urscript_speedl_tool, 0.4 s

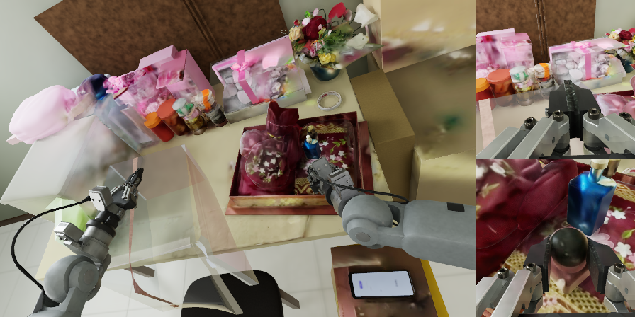R -81 750 481, -31 50 81, 93 0 36, 32. L -508 499 428, 24 20 95, 97 0 -24, 0. Camera 862, -33 75 58, 92 40 0

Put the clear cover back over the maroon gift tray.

speedl(in_tool([0.000, -0.001, 0.001, 0.00, 0.00, 0.00]), a=5) # right
rq_move(112) # right
speedl(in_tool([-0.027, -0.229, -0.147, -0.10, 0.05, 0.03]), a=5) # left
rq_move(255) # left
